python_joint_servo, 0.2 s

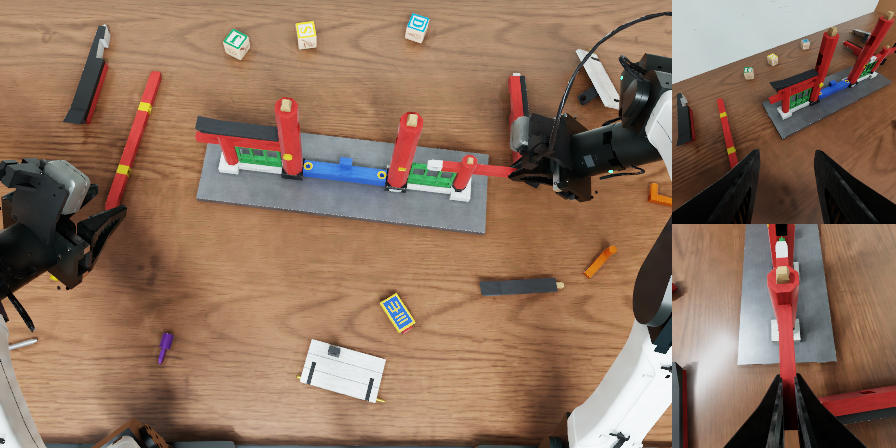R joints -12 120 90 -65 -43 -100, 391 -223 94, 7 67 -74, 100 -10 1, 10. L joints 36 70 52 -45 57 59, 288 293 218, 70 -51 -50, -59 -81 0, 44. Camera 31 37 885, 33 -1 -94, 1 -100 1
right.servo_j([-0.216, 2.097, 1.564, -1.140, -0.749, -1.745])
right.gripper.move(0.010)
left.servo_j([0.625, 1.224, 0.904, -0.792, 0.987, 1.027])
left.gripper.move(0.044)

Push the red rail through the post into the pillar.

right.servo_j([-0.202, 2.085, 1.552, -1.115, -0.737, -1.702])
right.gripper.move(0.008)
